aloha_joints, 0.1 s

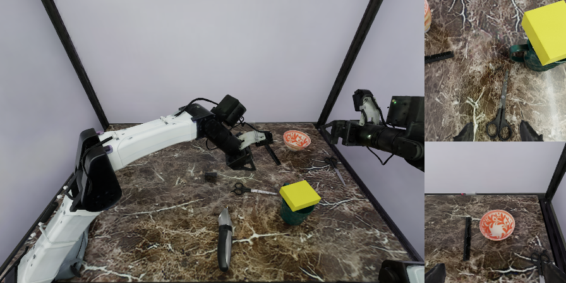R joints 0 65 48 -9 -10 0, 377 -391 235, 89 12 -44, 9 -99 -8, 91. L joints -53 139 135 -50 22 31, 321 -119 145, 4 -66 -75, -100 0 -4, 43. Camera -88 1 581, 76 0 -65, 0 -100 -1
[-0.916, 2.428, 2.361, -0.871, 0.379, 0.544, 0.47, 0.004, 1.126, 0.840, -0.166, -0.168, -0.006, 1.00]

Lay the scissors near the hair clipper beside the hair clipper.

[-0.886, 2.467, 2.357, -0.942, 0.430, 0.677, 0.47, 0.004, 1.126, 0.840, -0.166, -0.168, -0.006, 1.00]
